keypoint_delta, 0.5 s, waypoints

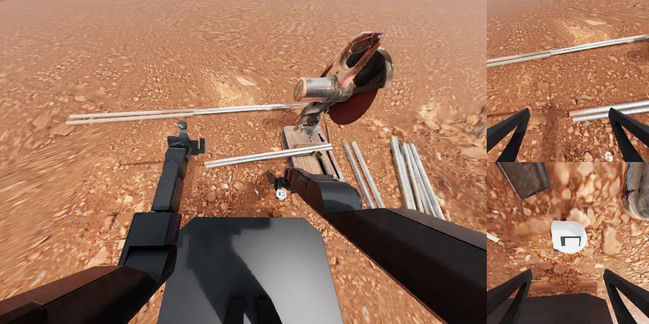R 243 794 254, -3 98 -20, 99 -1 -16, 90. L -243 496 400, -8 52 85, 99 13 1, 100. Base. Camera 896, 0 87 49, 100 0 0

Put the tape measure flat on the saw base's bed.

R500512500504500500496500502 L502504498500497501500497501 B500500500
